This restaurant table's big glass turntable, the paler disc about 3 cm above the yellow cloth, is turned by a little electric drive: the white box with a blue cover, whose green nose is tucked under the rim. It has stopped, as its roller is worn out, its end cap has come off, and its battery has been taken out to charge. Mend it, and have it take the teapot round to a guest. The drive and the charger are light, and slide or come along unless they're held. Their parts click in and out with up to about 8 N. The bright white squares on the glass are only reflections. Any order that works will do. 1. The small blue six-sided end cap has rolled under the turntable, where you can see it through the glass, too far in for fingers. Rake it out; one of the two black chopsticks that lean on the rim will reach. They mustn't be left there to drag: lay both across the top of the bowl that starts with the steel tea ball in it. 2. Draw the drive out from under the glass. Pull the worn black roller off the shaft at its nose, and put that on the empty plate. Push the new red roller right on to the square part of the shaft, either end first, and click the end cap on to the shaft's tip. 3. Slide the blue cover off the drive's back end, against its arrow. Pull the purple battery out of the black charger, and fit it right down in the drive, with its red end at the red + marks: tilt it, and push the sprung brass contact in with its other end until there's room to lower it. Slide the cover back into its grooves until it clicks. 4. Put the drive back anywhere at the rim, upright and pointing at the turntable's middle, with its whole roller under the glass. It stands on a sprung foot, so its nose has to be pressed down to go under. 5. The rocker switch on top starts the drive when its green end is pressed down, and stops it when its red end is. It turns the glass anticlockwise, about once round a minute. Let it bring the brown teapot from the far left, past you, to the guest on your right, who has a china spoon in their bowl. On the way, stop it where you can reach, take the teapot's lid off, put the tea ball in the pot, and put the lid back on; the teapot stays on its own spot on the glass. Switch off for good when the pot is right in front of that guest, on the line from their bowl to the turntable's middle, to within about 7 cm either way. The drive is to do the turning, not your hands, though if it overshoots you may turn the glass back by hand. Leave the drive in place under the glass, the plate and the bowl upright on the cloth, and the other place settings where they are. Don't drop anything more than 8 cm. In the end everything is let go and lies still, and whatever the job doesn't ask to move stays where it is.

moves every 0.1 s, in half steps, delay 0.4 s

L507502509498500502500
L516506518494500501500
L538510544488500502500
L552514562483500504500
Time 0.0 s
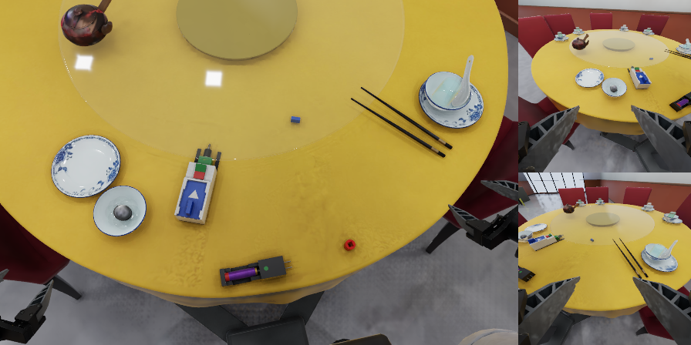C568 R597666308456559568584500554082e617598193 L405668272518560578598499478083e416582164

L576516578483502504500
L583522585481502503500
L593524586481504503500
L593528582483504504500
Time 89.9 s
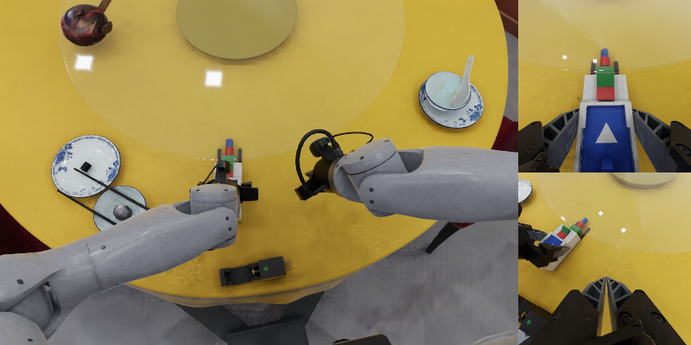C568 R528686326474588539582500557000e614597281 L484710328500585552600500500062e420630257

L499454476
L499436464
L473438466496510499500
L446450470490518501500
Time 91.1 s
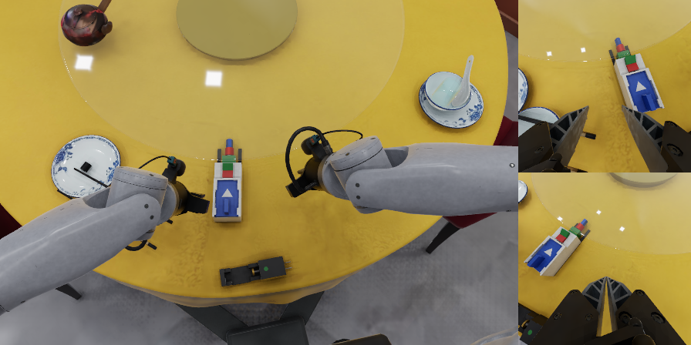C568 R523688328476589539585500553000e608598286 L460694315509594533595501470053e400610243

R404514523496510499500 L404528476492504503500e490466484
R404514523498508500500 L428524484
R410512521498508500500 L467514491
R415512518496508499500 L487506494
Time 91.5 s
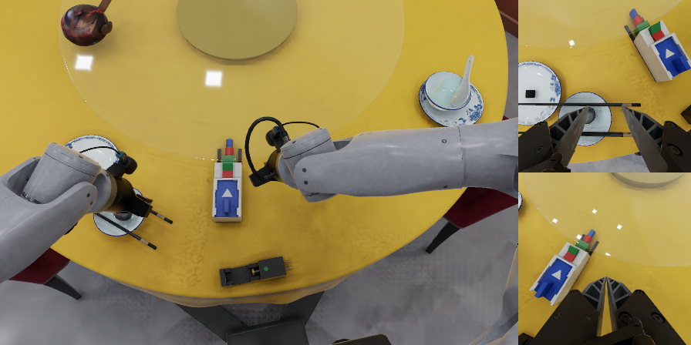C568 R507691334480590539589500546000e592603297 L436693312511597521588500452052e396601236

R437508513498506500500
R457504506
R480502501
R490500501 Le499490504
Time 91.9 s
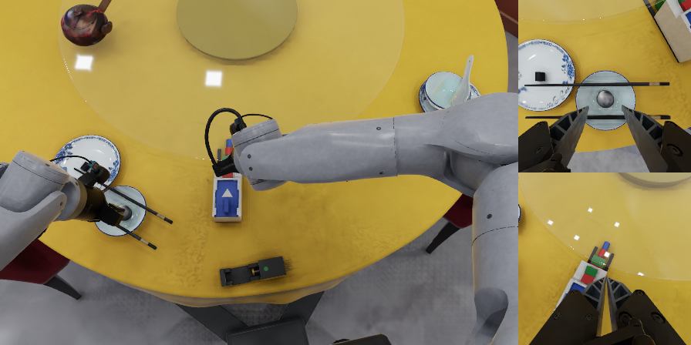C568 R490694339484591538592500540000e575607303 L424697309510598518587500451052e394597233

Le499490504
hold
hold
hold
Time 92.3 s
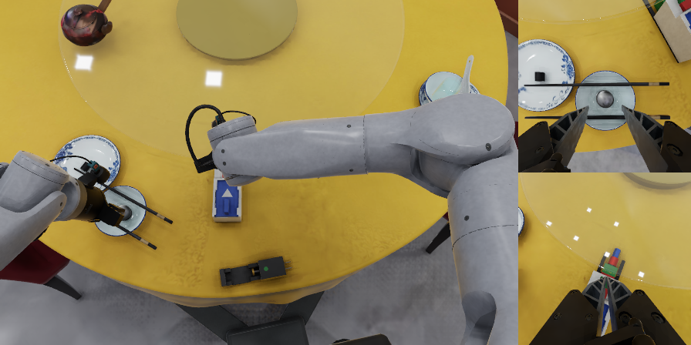C568 R483695340485591538592500538000e566609304 L424697309511598518587499451052e394597233

hold
hold
hold
hold
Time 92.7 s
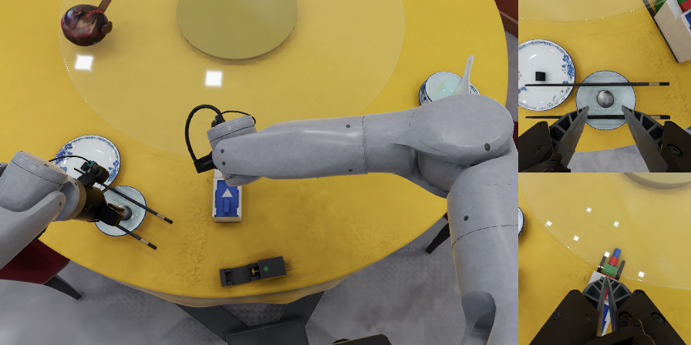C568 R483695340485591538592500538000e566609304 L424697309510598518587500451052e394596234

R500516498
R500532498
R502538498
R502532498
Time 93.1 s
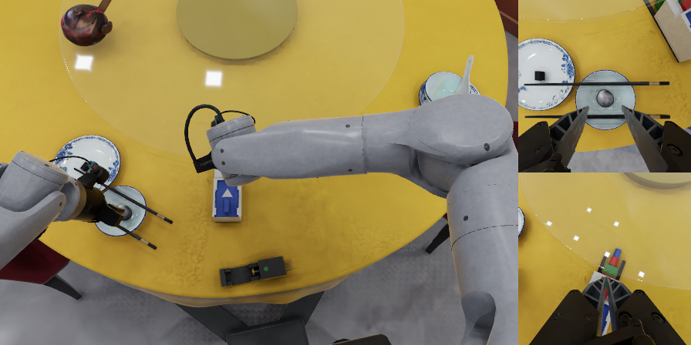C568 R483695340485591538592500538000e566609304 L424697309510598518587500451052e394596234

R502518498 L502508500
R502508498 L504516503
R501492494 L504530503e505496523
R501478492 L504538503e508498527
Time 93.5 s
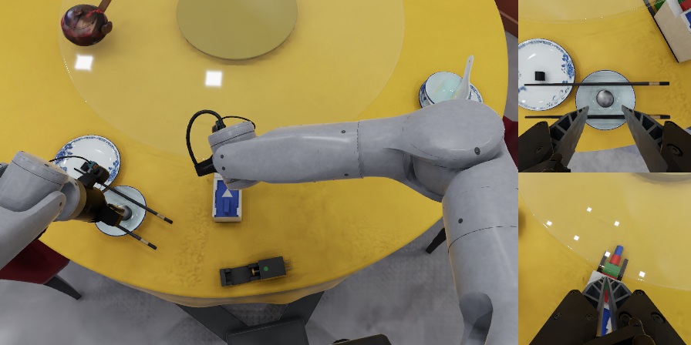C568 R483700340484591538593500538000e565611303 L424697309510598518587500451052e395596234

R501480480 L501536504
R502488472 L503536507
R503498468 L504534501
R502504472 L502528498
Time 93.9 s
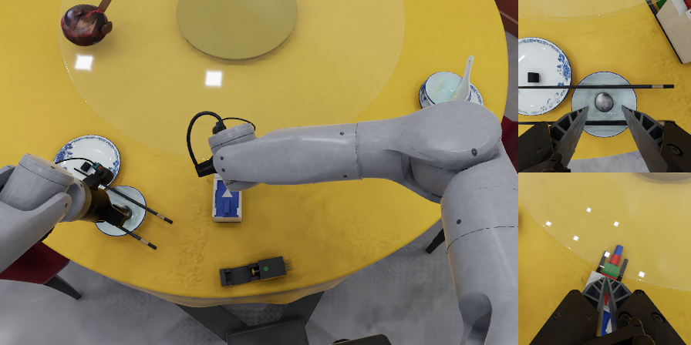C568 R483699339485592537592500538000e565612303 L425702310511598518587500451052e395597237

R504504484 L502514498
R503502494 L501506496
R504502503
R504502503
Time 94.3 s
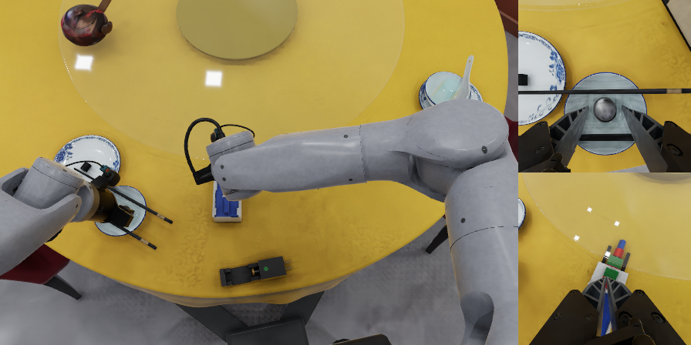C568 R483698334484591538592500538000e566611303 L425707312510598518587500451052e397598241

hold
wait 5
L500500500500500500469
L500500500500500500469
L500500500500500500482
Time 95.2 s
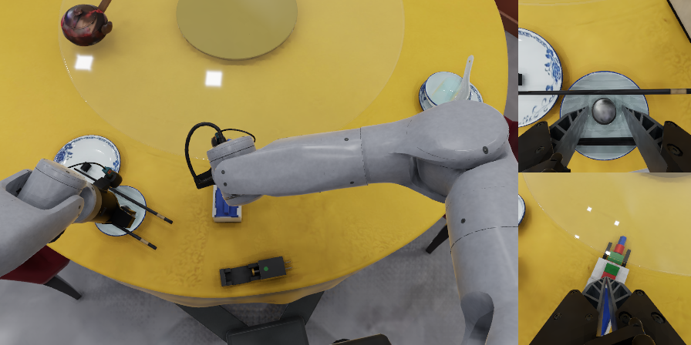C568 R483698333485591538592500538000e567611303 L426708311510598518587500451052e397599241

L500500500500500500489
L500500500500500500489
L500500500500500500489
L500488500
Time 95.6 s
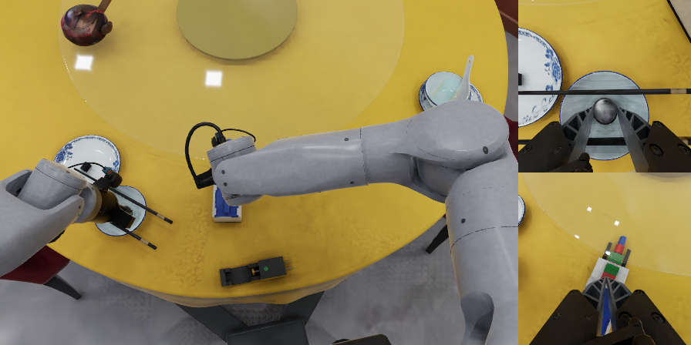C568 R483698333485591538592500538000e567611303 L426708311510598518587500451034e397599241

L500476500
L499458504
L499446506
L499440508
L499440506
L502440514
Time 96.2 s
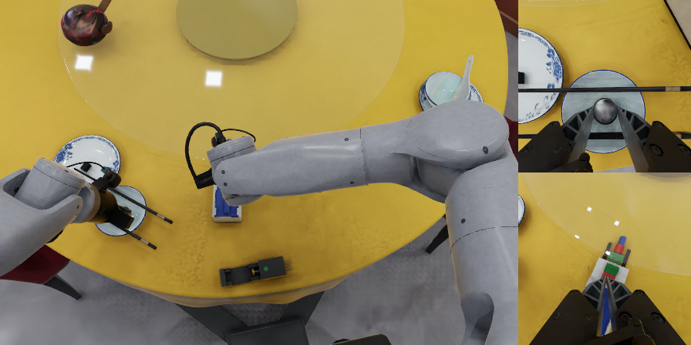C568 R483698333485591538592500538000e567611303 L426706310510598517587500451034e396598240

L501442522504500499490e498466500
L504444557508500497490e508466527
L504448585508500497490
L508448602508502497490
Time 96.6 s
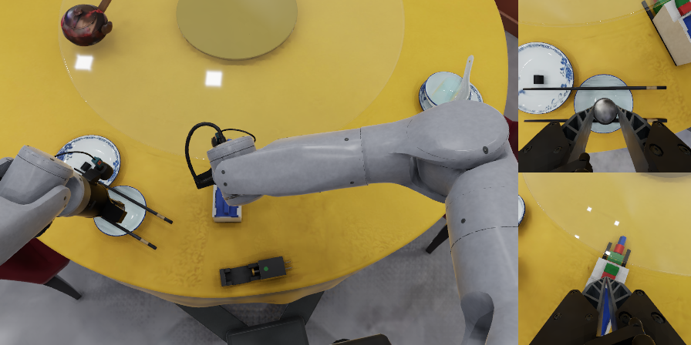C568 R483698333485591538592500538000e567611303 L425695311510598517587499451034e395594237

L505448604510502497490
L506452598510500497490
L505456590508500497490e534472559
L505468565507500497490e528472544
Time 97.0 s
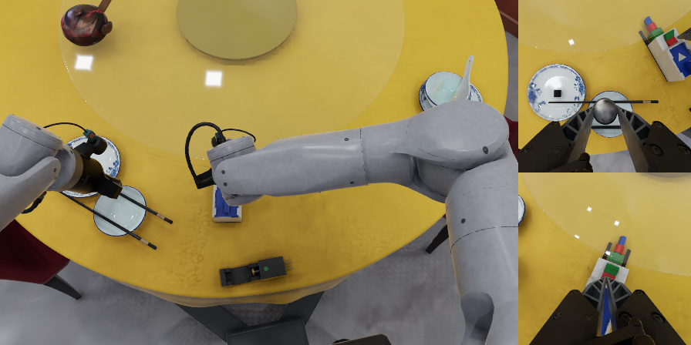C568 R483698333485591538592500538000e567611303 L426684325513597521587499451034e398588244

L498478542
L499490518
L503494508
hold
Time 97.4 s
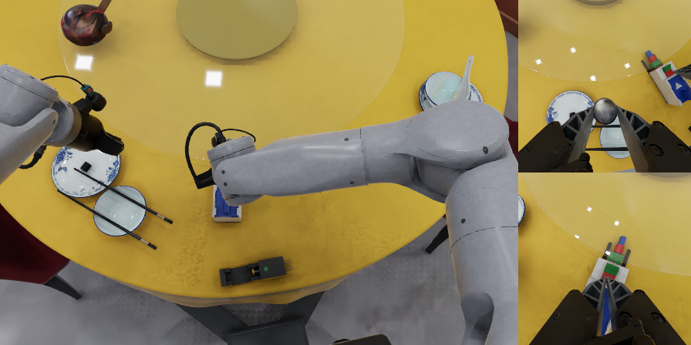C568 R483698333485591538592500538000e567611303 L428677340515595526587499451034e402585253

hold
hold
hold
hold
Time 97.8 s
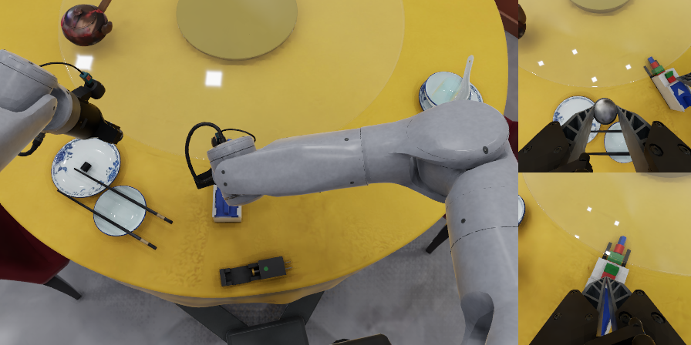C568 R483698333485591538592500538000e567611303 L428675344515595527587500451034e404584256

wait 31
R502498516
R503496535
R503504537
R500512526
R497520510
R498526500
R498518498
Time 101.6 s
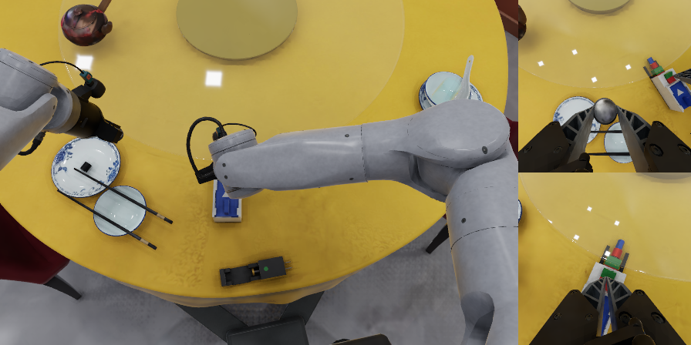C568 R484699337485591537592500538000e566611303 L428675344515595527587500451034e404584256

R499510496
R499504494
R499504494
R499504494
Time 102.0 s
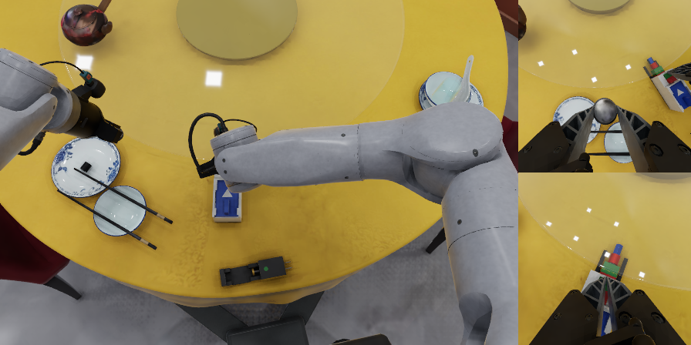C568 R484702340484591538593500538000e565612303 L428675344515595527587500451034e404584256

R499504494
R501504494
R501504496
R501502496
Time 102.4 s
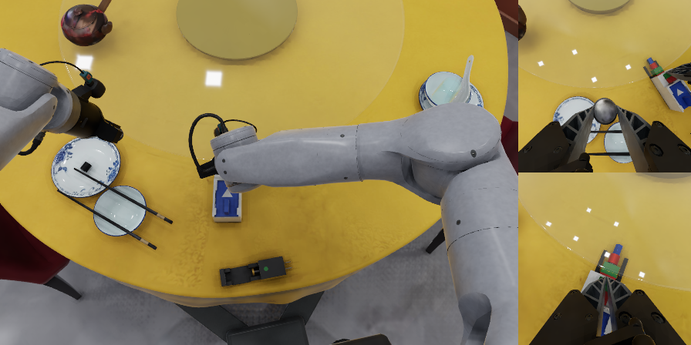C568 R484702340485591538593500538000e565612303 L428675344515595527587500451034e404584256

R501502496
hold
hold
hold
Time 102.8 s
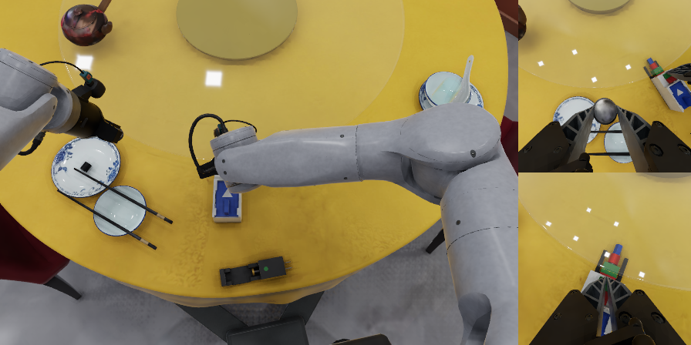C568 R484702340485591538593500538000e565613303 L428675344515595527587500451034e404584256

hold
hold
hold
R499488496
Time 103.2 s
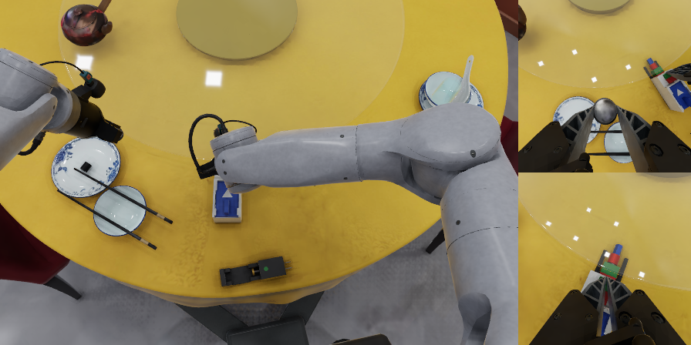C568 R484702340485591538593500538000e565613303 L428675344515595527587500451034e404584256

R499476494
R498472486
R500472484
R499482482 Le505484505
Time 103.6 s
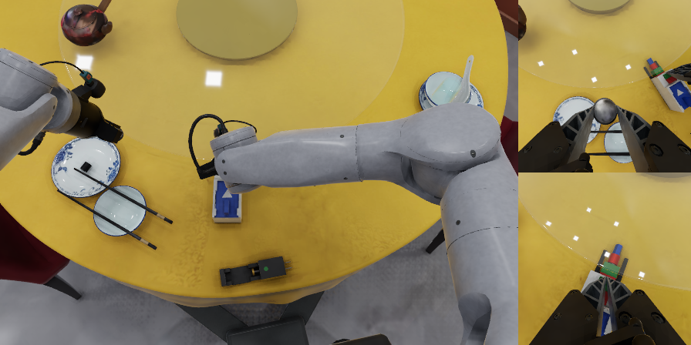C568 R484702339485591538592499538000e565612303 L428675344515595527587500451034e404584256

R498490486 Le505482505
R499492496 L494500499
R501494506
R502492512
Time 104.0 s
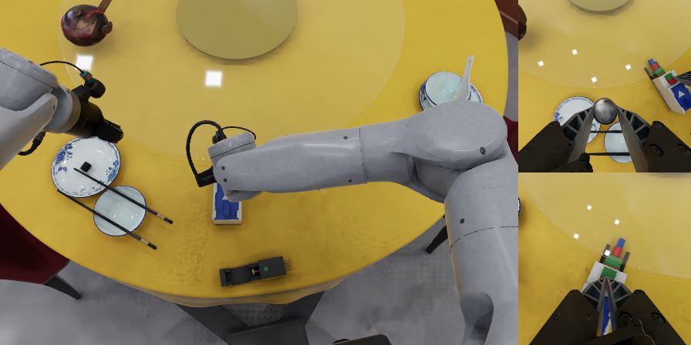C568 R484699333485592537592500539000e566612303 L428675344515595527587499452034e404583256

R500492512
R500492512
R500492512
R501494510
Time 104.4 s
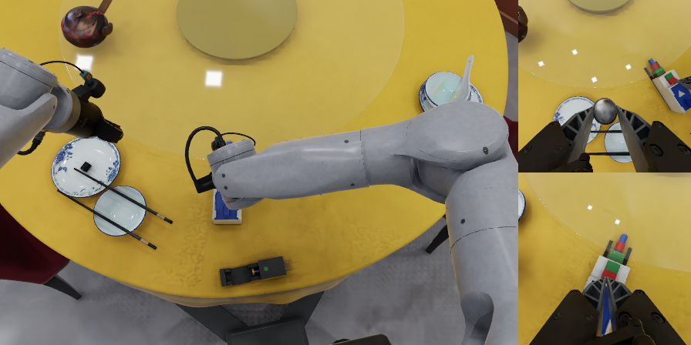C568 R483699331485592536592500539000e567612303 L428675344515595527587500451034e405582257

R499494506
R499496504
hold
hold
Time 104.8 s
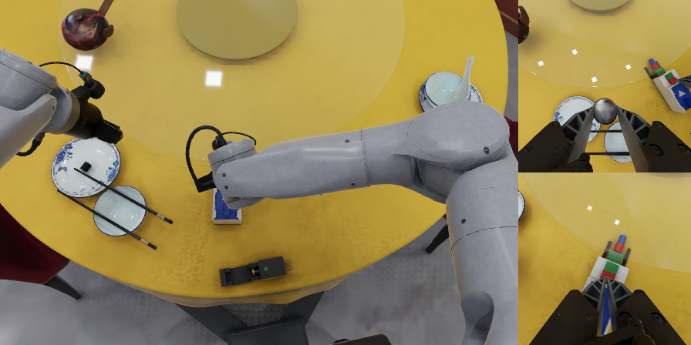C568 R484699331485592537592500538000e567612303 L427675344515595527587500452034e405582257

hold
hold
hold
hold
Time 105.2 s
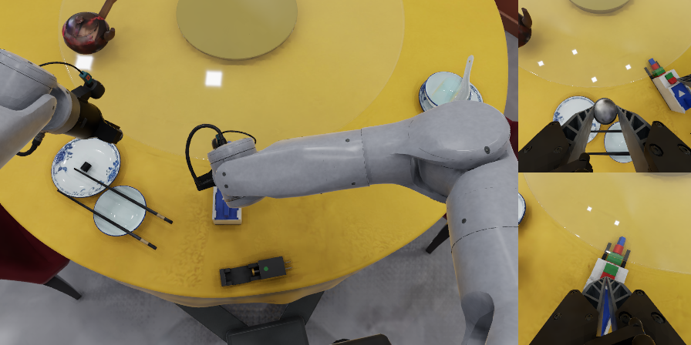C568 R484698332485591537592500538000e567611303 L427675344515595527587500451034e405582257

hold
hold
hold
hold
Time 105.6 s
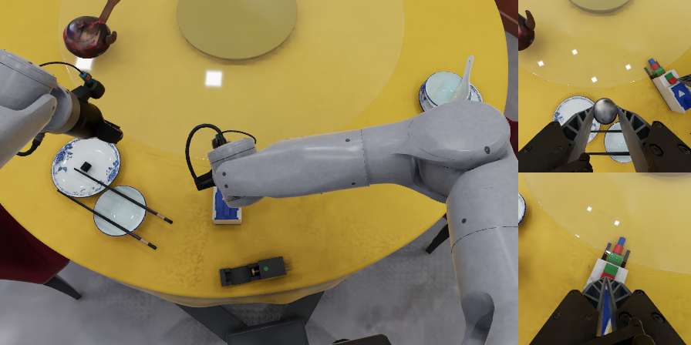C568 R483698332485591538592500538000e567611303 L427675344515595527587500451034e405582257

hold
hold
hold
hold
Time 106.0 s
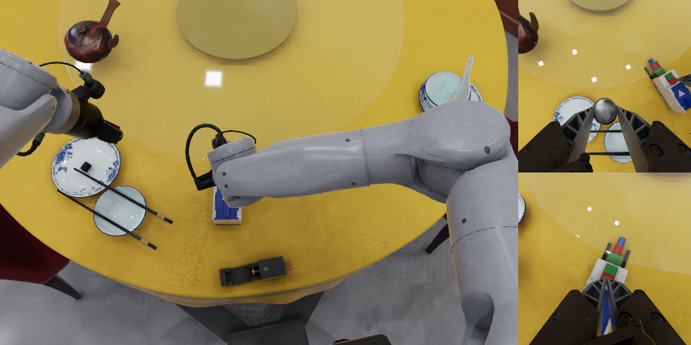C568 R483698332485591538592500538000e567611303 L427675344515595527587500451034e405581257

hold
hold
hold
hold
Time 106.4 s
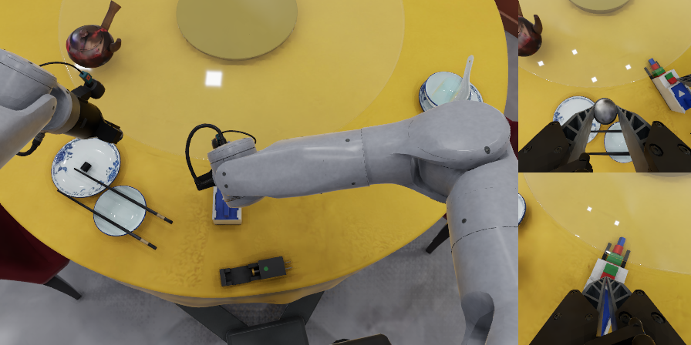C568 R483698332485591538592500538000e567611303 L427675344515595527587500451034e405581257

hold
hold
hold
hold
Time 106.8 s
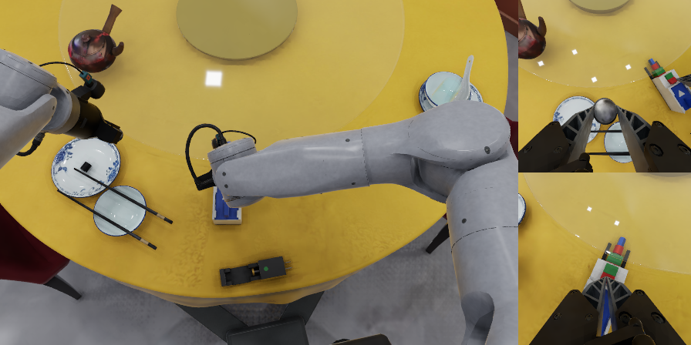C568 R483698332485591538592500538000e567611303 L427675344515595527587500451034e405581257

hold
hold
hold
hold
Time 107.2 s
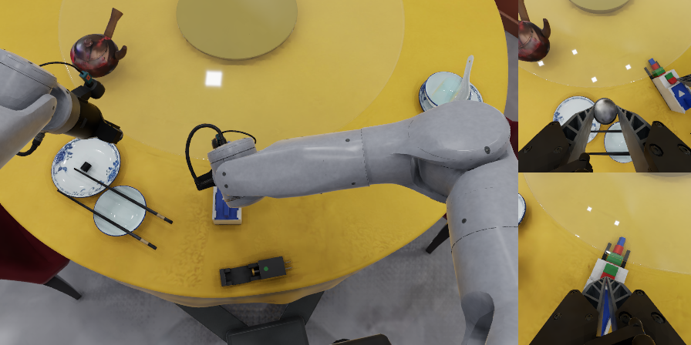C568 R483698332485591538592500538000e567611303 L427675344515595527587500451034e405581257

hold
hold
hold
hold
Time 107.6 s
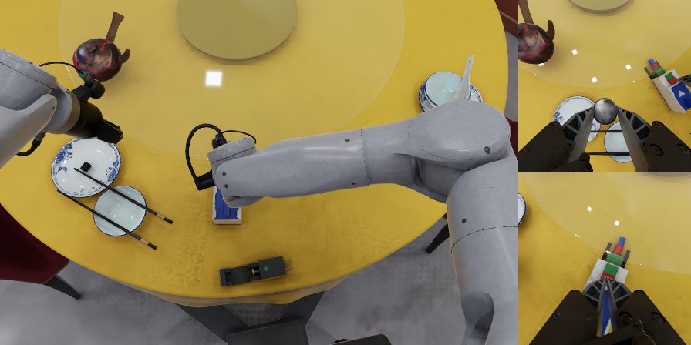C568 R483698332485591538592500538000e567611303 L427675344515595527587500451034e405581257

hold
hold
hold
hold
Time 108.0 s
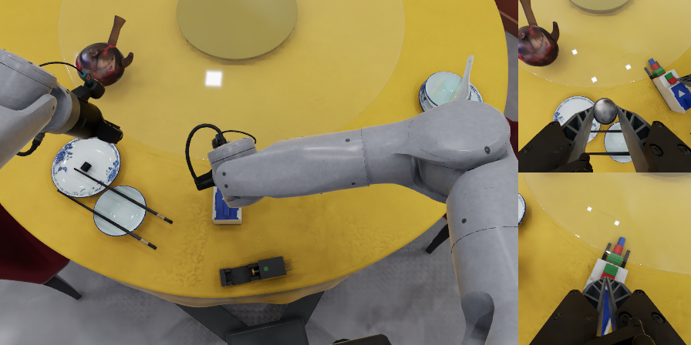C568 R483698332485591538592500538000e567611303 L427675344515595527587500451034e405581257

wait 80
R500506500
R500512500
R500512500
R498510498
R498506498
R499506496
R498506498
R498508498
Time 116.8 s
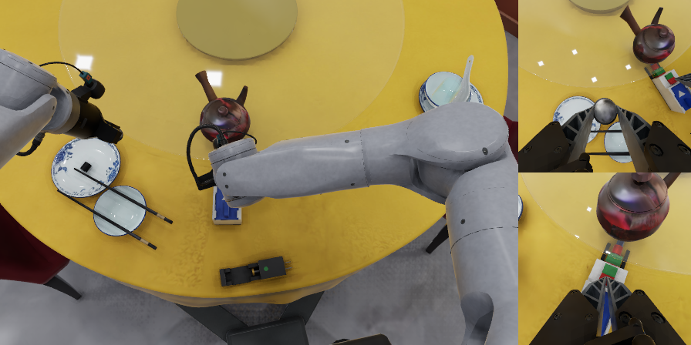C568 R484700333485591538593500538000e567612303 L427675344515595527587500451034e405581257

R498508498
R499506496
R498506498
R498506498
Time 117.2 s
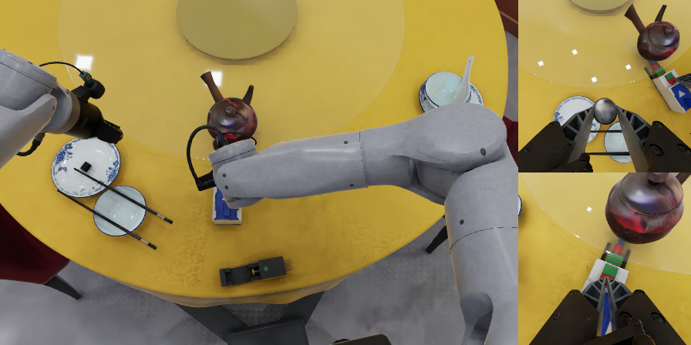C568 R484700333485591538593500538000e567612303 L427675344515595527587500451034e405581257

R501508496
R499510494
R499512492
R501514490
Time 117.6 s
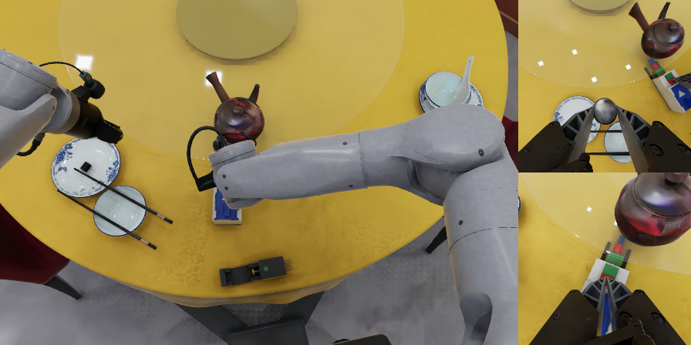C568 R484701333485591538593500538000e566613302 L427675344515595527587500451034e405581257

R501512492
R501510492
R501510490
R501510490
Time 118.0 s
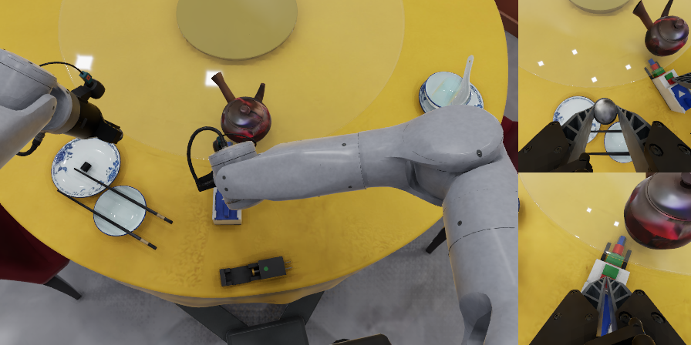C568 R483702333485591539593500538000e566613302 L427675344515595527587500451034e405581257

R501510490
R501508490
R501508490
R501508492
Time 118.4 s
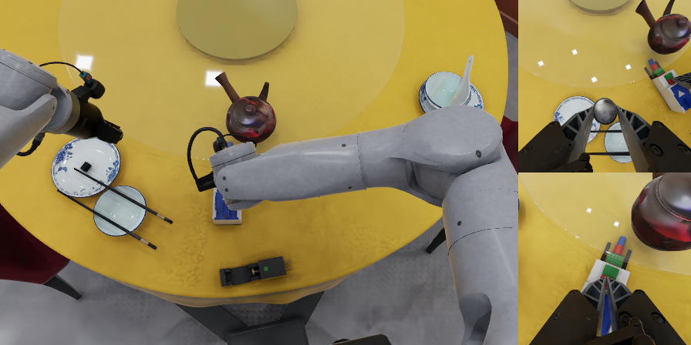C568 R483702333484591539593500538000e566613302 L427675344515595527587500451034e405581257

R501508492
R501508490
R501508490
R501508490
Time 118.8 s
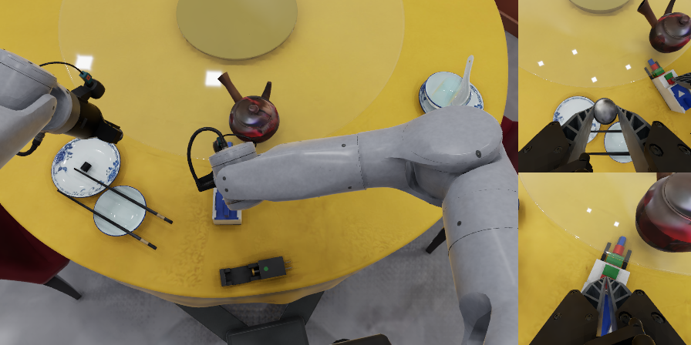C568 R483702333484591539593500538000e566613302 L427675344515595527587500451034e405581257

R501508492
R501508492
R501488490
R501468490
R505434507500492500500
R506404525504484503500
R514402542506484503540
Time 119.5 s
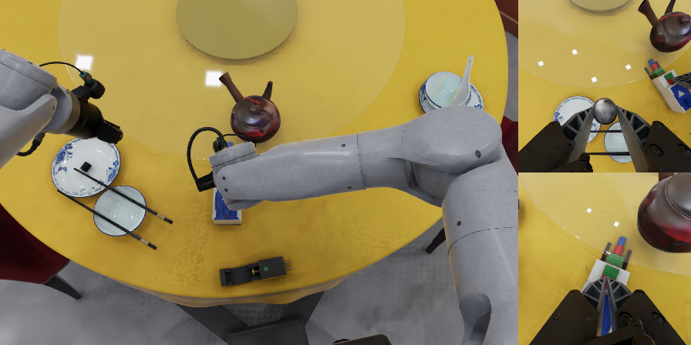C568 R483702333485591539593500538000e567613302 L427675344515595527587500451034e405581257

R519412547504484503540
R530438561504490503531
R536456576504496503511
R544478585
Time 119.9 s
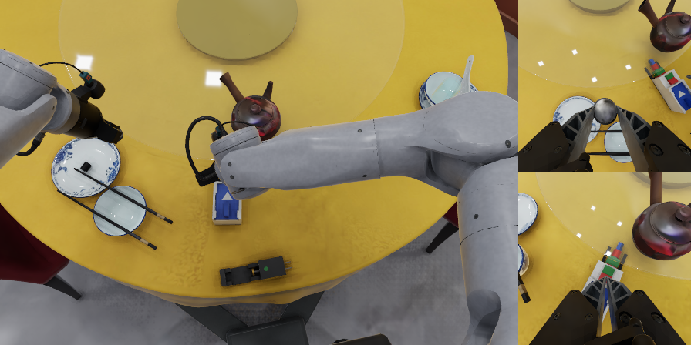C568 R485690333482591536589500545005e571607304 L427675344515595527587500451034e405581257

R545486591
R546492587
R545494583
R532496561
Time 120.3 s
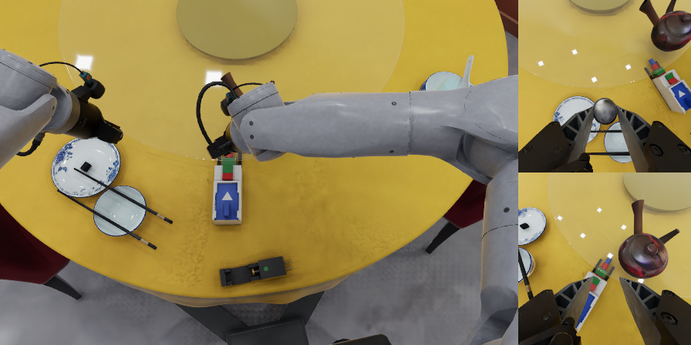C568 R490679345478591535585500552041e578599304 L427675344515595527587500451034e405581257

R523496540
R510496518
R503496508
R499496504
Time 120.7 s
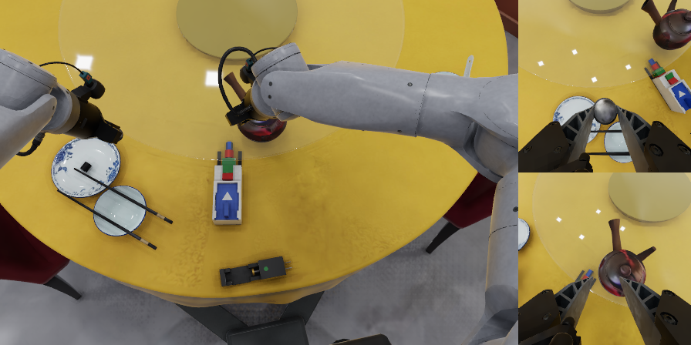C568 R498678360478591536586500552041e580598303 L427675344515595527587500451034e405581257

R500496502
hold
hold
hold
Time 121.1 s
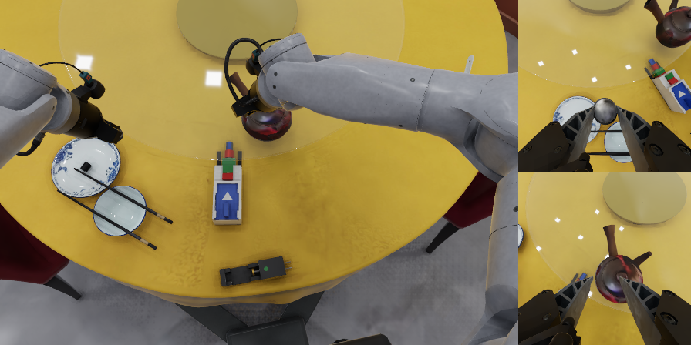C568 R500678364478591536586500551041e580597303 L427675344515595527587500451034e405581257

hold
hold
hold
hold
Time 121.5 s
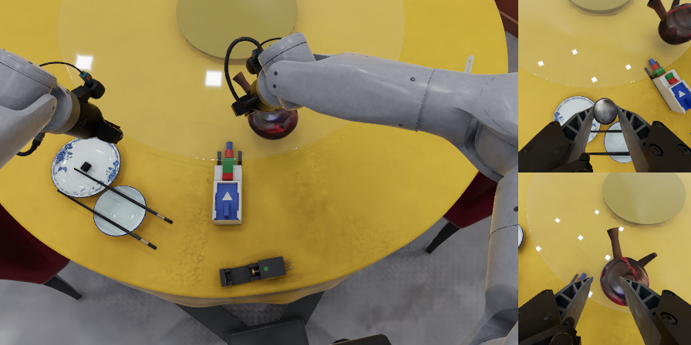C568 R500678364478591536586500551041e580597303 L427675344515595527587500451034e405581257

hold
hold
hold
hold
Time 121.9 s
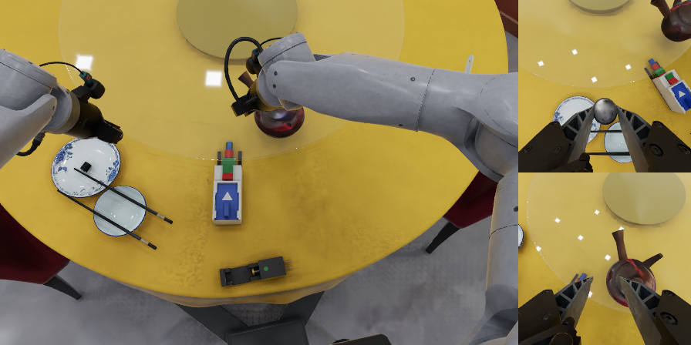C568 R500678364478591536586500551041e580597303 L427675344515595527587500451034e405581257

hold
hold
hold
hold
